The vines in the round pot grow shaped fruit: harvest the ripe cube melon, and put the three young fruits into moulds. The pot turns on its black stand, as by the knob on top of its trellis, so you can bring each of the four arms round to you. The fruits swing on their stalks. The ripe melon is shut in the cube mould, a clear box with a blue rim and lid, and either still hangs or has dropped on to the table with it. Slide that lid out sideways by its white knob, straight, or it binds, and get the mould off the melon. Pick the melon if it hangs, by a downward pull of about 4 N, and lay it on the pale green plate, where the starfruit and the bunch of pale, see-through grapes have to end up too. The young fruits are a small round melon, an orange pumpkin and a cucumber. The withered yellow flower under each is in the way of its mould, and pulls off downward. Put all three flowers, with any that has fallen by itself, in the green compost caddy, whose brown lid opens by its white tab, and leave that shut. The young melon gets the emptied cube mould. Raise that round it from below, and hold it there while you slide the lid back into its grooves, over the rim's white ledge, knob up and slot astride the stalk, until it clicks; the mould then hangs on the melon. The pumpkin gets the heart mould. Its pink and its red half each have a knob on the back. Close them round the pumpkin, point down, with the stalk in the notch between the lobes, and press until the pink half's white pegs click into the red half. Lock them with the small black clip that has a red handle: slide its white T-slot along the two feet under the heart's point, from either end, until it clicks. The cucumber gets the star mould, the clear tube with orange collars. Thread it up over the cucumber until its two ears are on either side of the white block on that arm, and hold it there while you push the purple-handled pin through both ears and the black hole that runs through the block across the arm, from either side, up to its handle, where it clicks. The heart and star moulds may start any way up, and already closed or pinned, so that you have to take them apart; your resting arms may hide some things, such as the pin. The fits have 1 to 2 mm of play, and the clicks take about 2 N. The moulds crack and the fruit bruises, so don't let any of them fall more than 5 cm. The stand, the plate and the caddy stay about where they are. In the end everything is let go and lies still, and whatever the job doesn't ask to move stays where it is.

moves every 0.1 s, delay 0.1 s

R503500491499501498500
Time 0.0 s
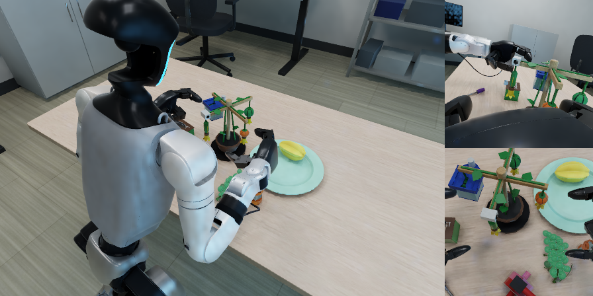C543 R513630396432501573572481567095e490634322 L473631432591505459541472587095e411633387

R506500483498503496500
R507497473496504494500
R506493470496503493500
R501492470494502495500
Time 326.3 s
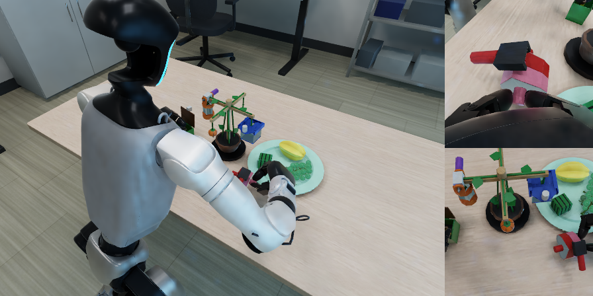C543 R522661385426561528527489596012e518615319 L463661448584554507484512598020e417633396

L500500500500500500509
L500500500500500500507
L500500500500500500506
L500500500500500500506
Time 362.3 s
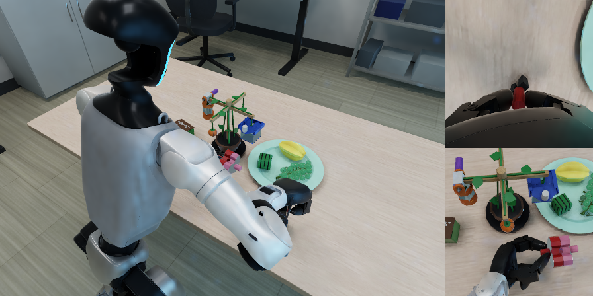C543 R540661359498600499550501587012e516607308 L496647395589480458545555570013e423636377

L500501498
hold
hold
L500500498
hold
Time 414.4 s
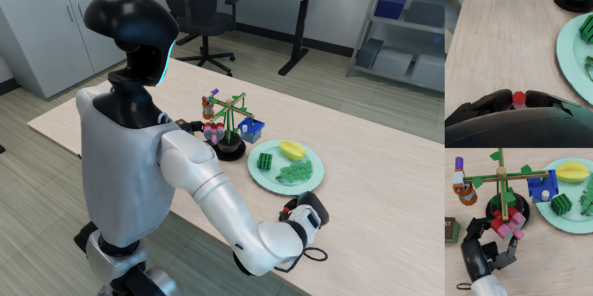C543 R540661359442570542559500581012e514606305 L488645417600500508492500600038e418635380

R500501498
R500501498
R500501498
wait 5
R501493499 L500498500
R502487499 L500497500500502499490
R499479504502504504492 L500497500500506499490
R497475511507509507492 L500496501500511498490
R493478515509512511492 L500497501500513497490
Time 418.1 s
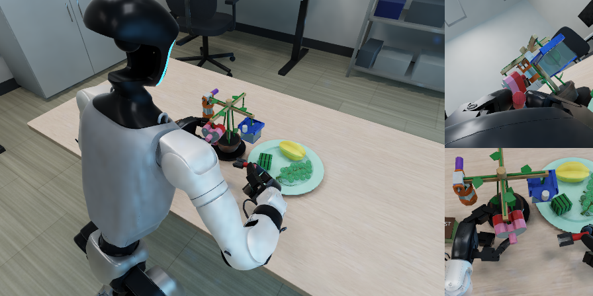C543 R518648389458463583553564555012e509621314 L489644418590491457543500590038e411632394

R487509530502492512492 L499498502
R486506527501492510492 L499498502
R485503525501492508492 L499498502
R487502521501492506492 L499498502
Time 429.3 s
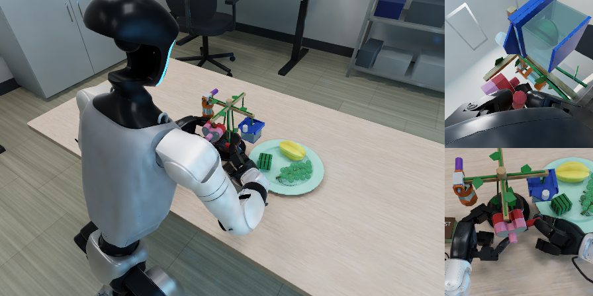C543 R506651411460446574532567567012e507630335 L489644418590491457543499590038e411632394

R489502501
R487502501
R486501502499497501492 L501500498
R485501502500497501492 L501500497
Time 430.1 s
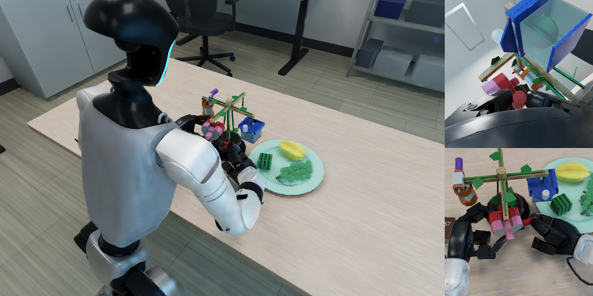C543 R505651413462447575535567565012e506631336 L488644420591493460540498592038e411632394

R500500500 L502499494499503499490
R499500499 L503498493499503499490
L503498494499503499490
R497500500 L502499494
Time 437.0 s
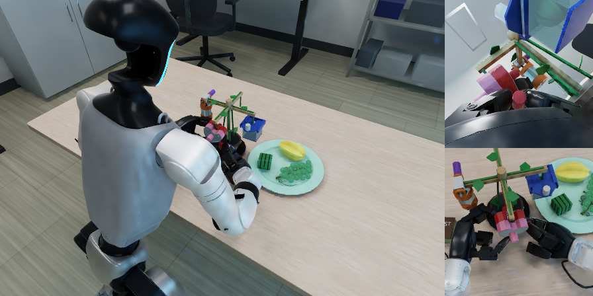C543 R501652413461445574531568567012e505631337 L489644418590492457543499590038e411632394

R503502496
R504503496
R506503496 L499500502
R507504495 L499500503
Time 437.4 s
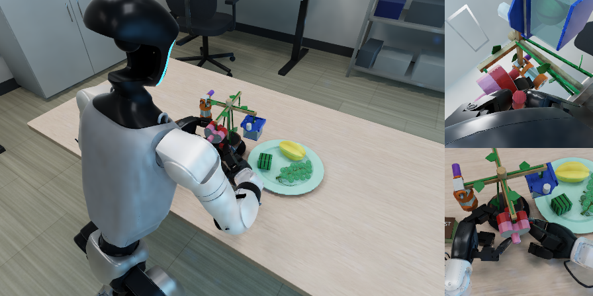C543 R501652413460444573529568568012e505631337 L489644417589491456544500590038e411632394

R509504495 L499500503
R509504495 L499500503
R509505495 L499500503
R509504495 L499500503
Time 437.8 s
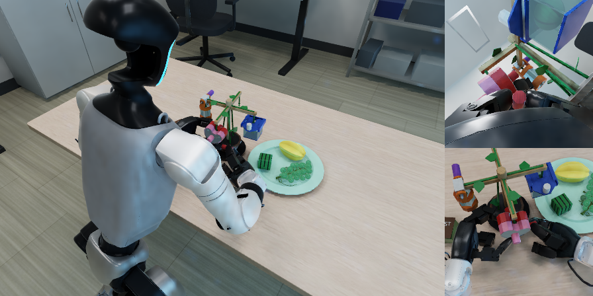C543 R503653411460444573528568568012e506631337 L489644417589491456544500590038e411632394

R507503496 L499500503
R504503497 L499500503
R502502498 L499500502
R503502498 L499501502
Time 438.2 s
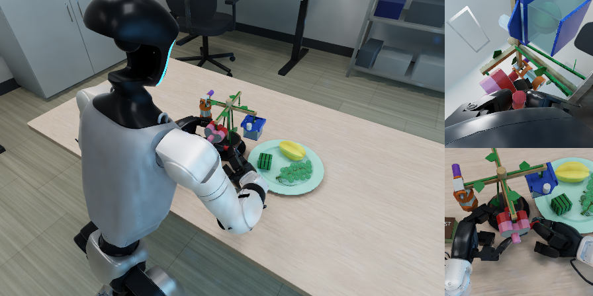C543 R505653411460444573528568568012e507630337 L489644418589491456544499590038e412632394

R503502498
R503502498 L499502501
R502502499 L499502501
R502502499 L499502500
R502502499 L499502500
R502502499 L499502500
R502502499 L499502500
R502501499 L499502500
R502501499 L499502500
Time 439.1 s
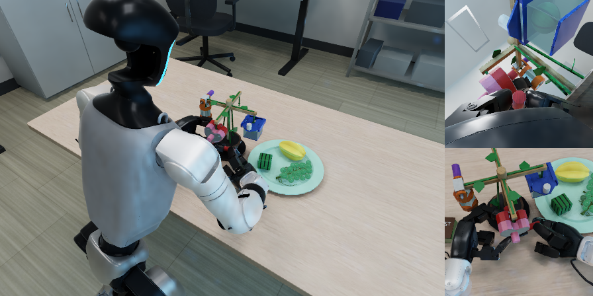C543 R505653411460445573528568567012e507630337 L489643418589491456544499590038e412632394

L499502500
L499502500
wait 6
R502498499
R504496498 L500501500
R508494495 L500501500500500500514
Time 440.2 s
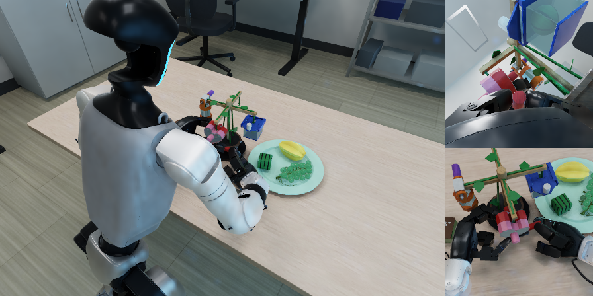C543 R506654410460445573529568567012e507630336 L489644418590491456544499590038e411632394

R510493494498500502492 L500501500
R515494491493500505492 L501501500500500499521
R517496489488500507492 L501501500500500499516
R519497488485500509492 L502501499501500501523
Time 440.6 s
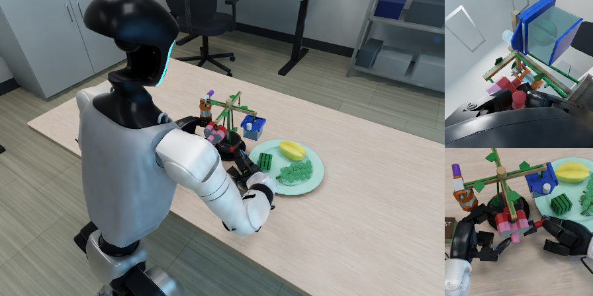C543 R510652407460449576528572563012e510628334 L489644418590491457543500590043e411632394

R518497488485500510492 L504501497502501502519
R518497487485500510492 L507503496503503505515
R519498486484500510492 L509503495504503507511
R520499486484500510492 L506502496503503505508
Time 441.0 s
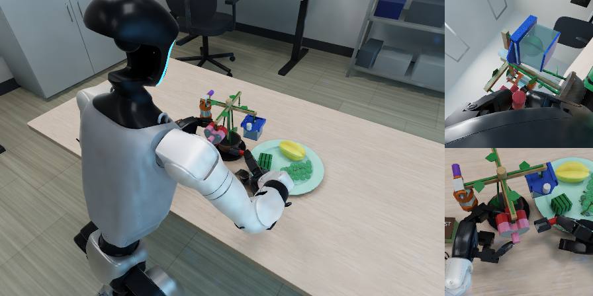C543 R517651403464460584521585549012e515624334 L490645418590495456544500590057e412632395

R518499487485500510492 L503501497502502503506
R513500490489501508492 L501499498501501501505
R510500492491501507492 L502499498501501500505
R510500493492501505492 L502498499501501499505
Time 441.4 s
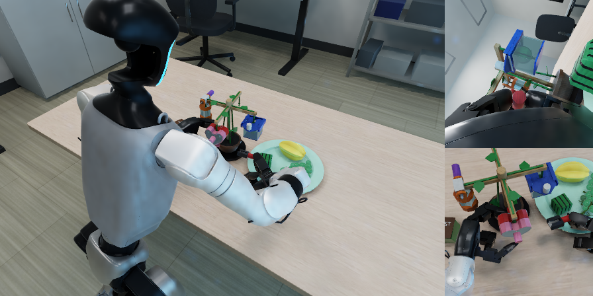C543 R523651399467471590513593535012e520620335 L491646417589499455545500589060e413632396

R510500493492501505492 L502499499501500499505
R508501493493500504492 L501499499
R506501494494500504492 L501498499
R507501494494500503492 L501499499
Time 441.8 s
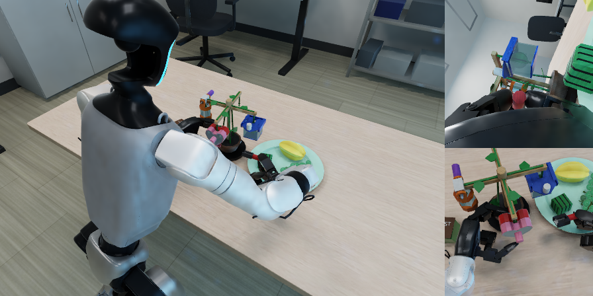C543 R526650398469476592509596528012e522617337 L491646417589499455545499589061e413632396

R507502493494500504492 L501499499
R506501493494500503492 L501499499
R504502494496500502492 L501499499
R502501497 L501499499
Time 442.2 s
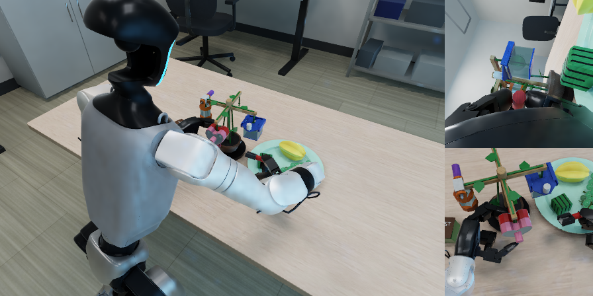C543 R528650396469480593506597523012e523615339 L491646417589499455545499589061e413632396

L501499499
L501499499
hold
hold
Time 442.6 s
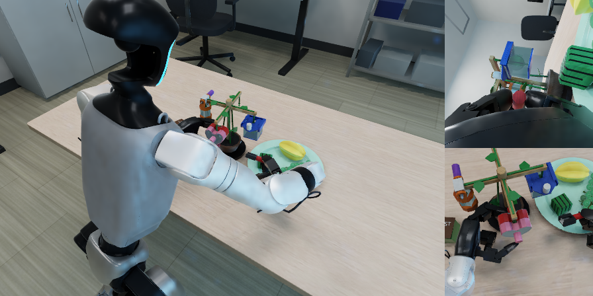C543 R528651396469481593506597522012e523615339 L491646417589499455545499589061e413632396

hold
L503499498
L506500497500501500500
L507500496
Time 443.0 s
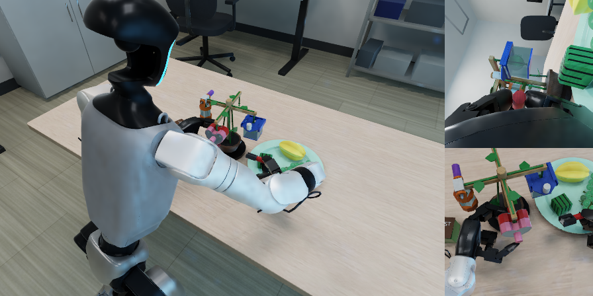C543 R528651396469481593506598521012e523615339 L491646417589499454546499589061e413632396

L504502498
L501503499
L500503500
L500502500
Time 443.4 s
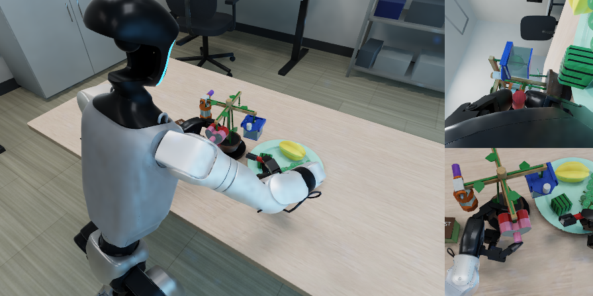C543 R529651396469481593506598521012e523615339 L493645416589499454546499589061e414633396

hold
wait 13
L500500500500500500460
L500500500500500500460
L500500500500500500460
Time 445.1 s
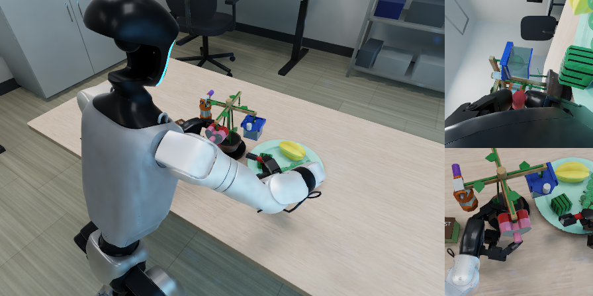C543 R529651396470481593506598521012e523615339 L493646416589499454546499589047e415633396

L500500500500500500463
L500500500500500500467
L500500500500500500467
L500500500500500500467
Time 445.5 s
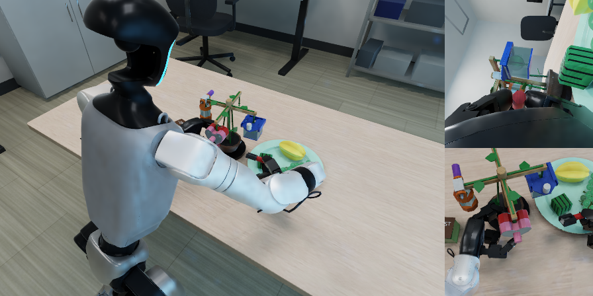C543 R529651396470481593506598521012e523615339 L493646416589499454546499589038e415633396

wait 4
R497500501503501498492 L500498500500501500490
R494500502506502496492 L500496499499502500490
R491498504511503493492 L501495497497505500490
R488495507514504491492 L502494496495507499490
R486494509516505489492 L502494498496505499490
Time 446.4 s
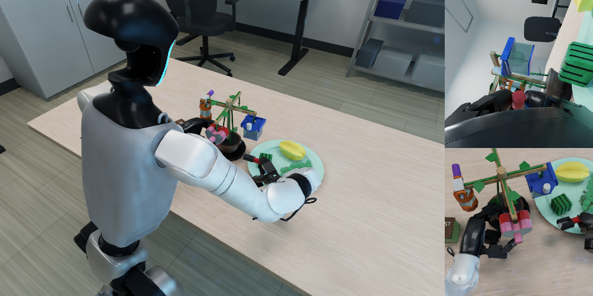C543 R526652395470477593510596527012e521618334 L493645415587500451549501587038e415632397

R487492509517505489492 L501496500497502499490
R488492509518505488492 L500497501
R488494508517504488492 L500497502
R487495508516504488492 L500497502
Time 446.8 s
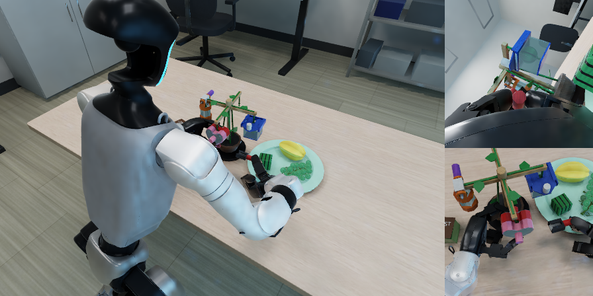C543 R521650398471464589523587543012e515623328 L493645415586498448552504586038e415632398

R487495507515504489492 L500496502
R486497506513504490492 L500497502
R486498506512503492492 L500497501
R485501507508502494492 L500496501
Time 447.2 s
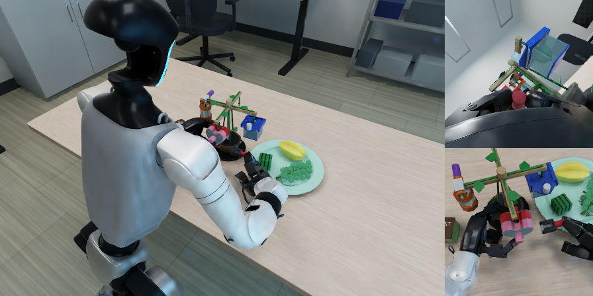C543 R517649400471453583535576555012e510627326 L493645415586498448552504586038e415632398

R486502507505501496492 L500497501
R489502504503500498492 L500497501
R490503503 L500497501
R490504503 L500497502
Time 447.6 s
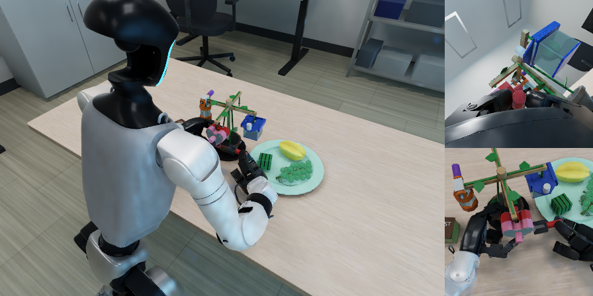C543 R513649403470449580539571559012e507629326 L493645415586498448552504585038e415632398

R489504503 L500497502
R491504503 L500497502
R491504503 L500497502
R490504503 L500497502
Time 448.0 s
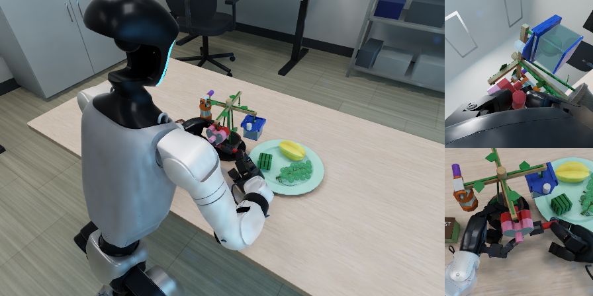C543 R511650404469449580538570560012e506630327 L493645415586498448552504585038e415632398

R493503502 L500498501
R495502500 L500498501
R496501500 L500498501
R496501500 L500498501
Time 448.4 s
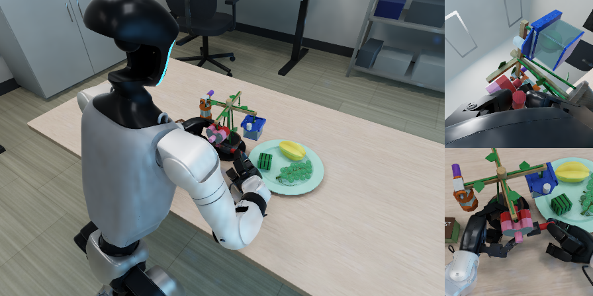C543 R510651405469449580539570560012e505630328 L494645415586498448552504586038e415632398

R496501500 L500498501
R496501499 L500498501
R496501499 L500498501
R497501499
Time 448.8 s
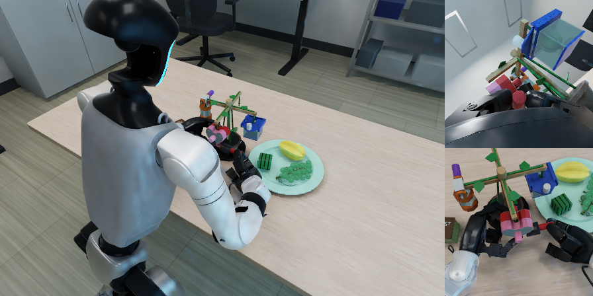C543 R510651405469449580539570560012e505630328 L493645415586497448552504586038e415632398

R497501499
R497501499
R498501500
hold
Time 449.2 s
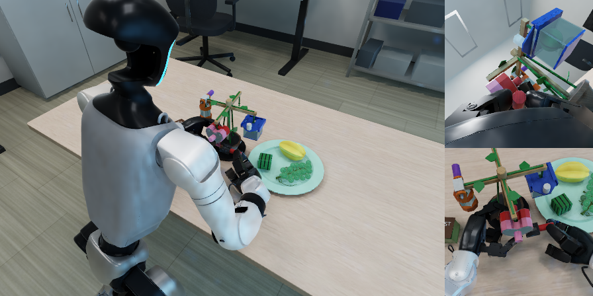C543 R509651404469449580539570560012e504630327 L493644415586497448552503586038e415632398

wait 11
R499499500500501500492
R498499501
R497498502
R498496502500501499492
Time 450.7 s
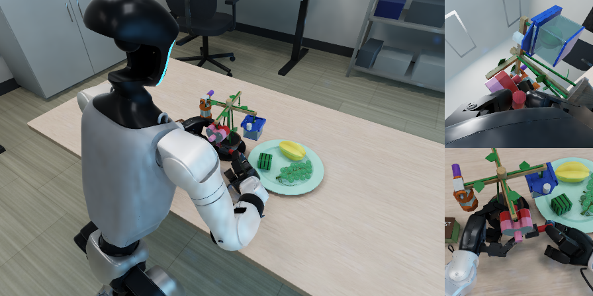C543 R509651404470449581539571559012e504631327 L494644415586497448552503586038e415632398

R498497502
R498497501
R498498502
R497498503
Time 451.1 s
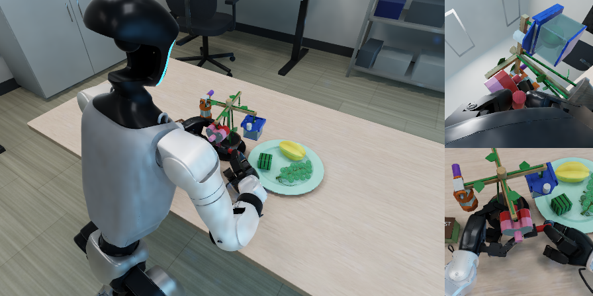C543 R508651405470450581540571558012e503631327 L494644415586497448552503586038e415632398

R496498503
R496498503
R495498503
R494499503
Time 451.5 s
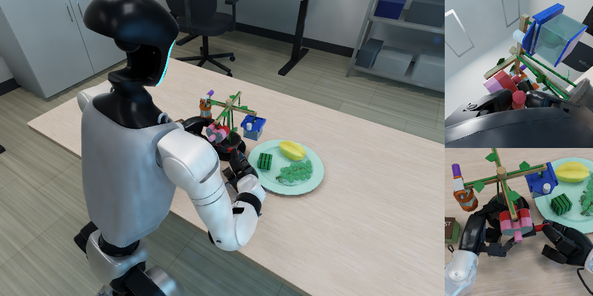C543 R507651406471450582541571558012e503631327 L493644415586497448552503586038e415632398

R493499503
R493499503
R492499503
R491498503
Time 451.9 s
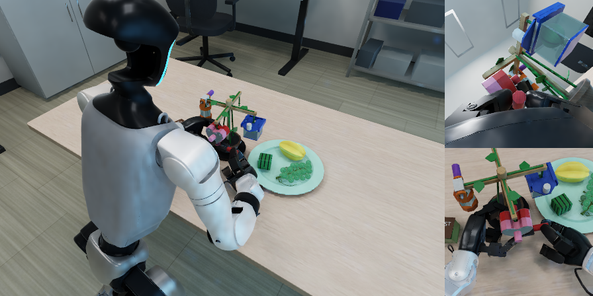C543 R507651406472450582542570558012e502632328 L493644415586497448552503585038e415632398

R491498503
R491498503
R491499503
R500500500500500500492
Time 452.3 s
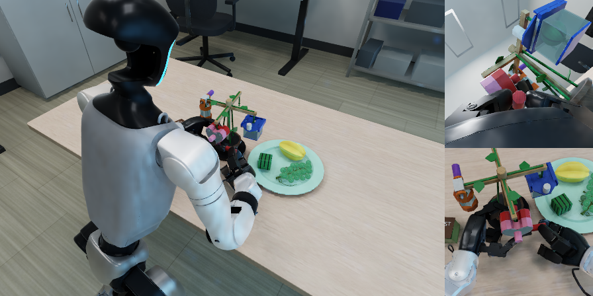C543 R506651407472450582542570558012e501632328 L493644415585497448552503585038e415632398

R500500500
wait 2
R498500501
R497500501
R496500502
R495500503
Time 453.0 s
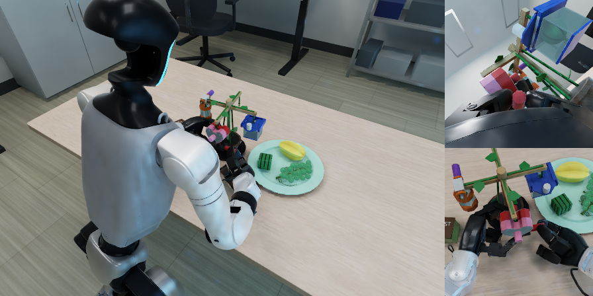C543 R505651408472450582542570557012e501632329 L493644415586497448552503586038e415632398

R494500503
R495500503
R495499503
R494499503
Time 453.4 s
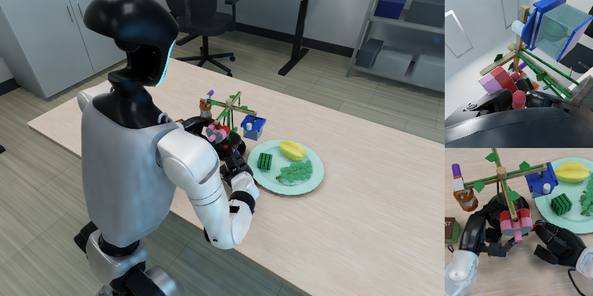C543 R504651408473450582541571557012e500633329 L493644415586497448552503586038e415632398

R494499503
R494499503
R494499503
R494499504
